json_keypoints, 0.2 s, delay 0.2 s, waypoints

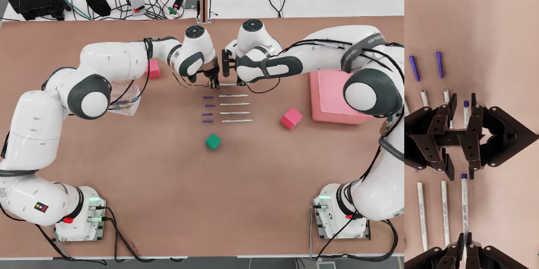R 548 -155 53, 0 0 -100, 100 1 0, 9. L 543 -49 46, 0 -26 -97, 100 2 -1, 27. Camera -93 21 1040, 36 0 -93, -1 -100 -1
{"right": {"points": [548.1, -154.3, 172.9, 533.6, -154.7, 52.9, 562.7, -154.3, 52.9]}, "left": {"points": [543.2, -17.4, 162.1, 566.4, -48.3, 46.1, 519.7, -49.0, 46.4]}}

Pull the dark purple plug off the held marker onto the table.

{"right": {"points": [546.4, -156.5, 175.3, 535.7, -156.9, 55.3, 555.8, -156.7, 55.2]}, "left": {"points": [544.8, -16.7, 162.2, 567.7, -47.0, 46.0, 521.6, -47.8, 46.3]}}
